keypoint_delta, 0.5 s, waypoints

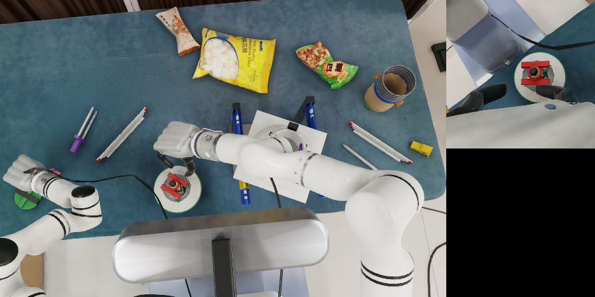R -104 890 154, -3 85 -52, -86 24 45, 37, tips 1 97 122, -13 130 148, -18 69 92, -34 75 80, -50 77 69. L -498 1055 172, 9 99 15, -88 1 48, 30, tips -1 97 120, 17 124 146, 21 69 88, 37 74 78, 53 78 69. Camera 1119, 0 97 23, 100 0 0

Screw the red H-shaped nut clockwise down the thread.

R468571467524509519513514527t500500500i500499500 L500500500504500498496500503t500500500i500500500m500500500
